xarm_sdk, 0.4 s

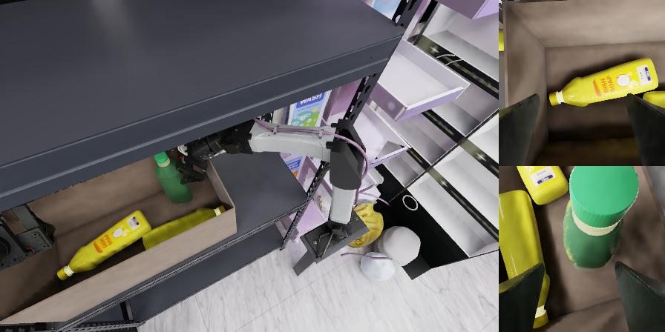R 337 -17 205, 24 82 -51, 96 -26 3, 72. L 274 336 290, 81 -3 -58, -4 -100 -1, 87. Camera -86 -22 800, 48 -26 -84, -47 -88 0
right.set_servo_cartesian([336.8, -16.6, 204.8, 176.3, -59.2, 77.9])
right.set_gripper_position(703)
left.set_servo_cartesian([273.7, 335.5, 289.7, -178.9, -54.5, -3.2])
left.set_gripper_position(850)

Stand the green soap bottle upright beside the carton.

right.set_servo_cartesian([346.1, -15.4, 211.7, 178.5, -60.1, 75.1])
right.set_gripper_position(701)
left.set_servo_cartesian([273.8, 335.5, 289.9, -178.9, -54.6, -3.2])
